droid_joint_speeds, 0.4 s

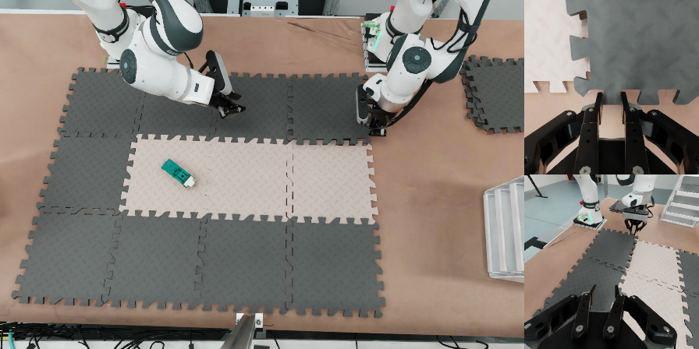R joints 26 8 16 -127 57 138 -111, 363 -43 214, -22 61 -76, 94 33 0, 42. L joints -16 3 -1 -161 4 166 71, 366 409 55, 4 1 -100, -100 3 -4, 25. Camera 872 45 1041, -32 -2 -95, -2 100 -1

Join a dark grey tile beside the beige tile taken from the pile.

[0.00, 0.00, 0.00, 0.00, 0.00, 0.00, 0.00, 0.52, -0.02, 0.03, 0.00, -0.01, 0.08, 0.06, -0.05, 1.00]
